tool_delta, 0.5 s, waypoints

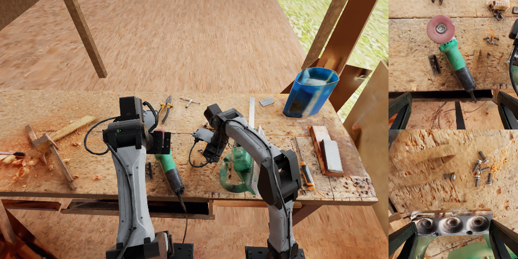R 68 750 470, -17 98 7, 42 1 91, 80. L -149 565 389, 3 87 49, 100 -1 -4, 98. Camera 879, -1 78 62, 100 1 0

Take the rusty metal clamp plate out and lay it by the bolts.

R487509559499481495495 L500500500
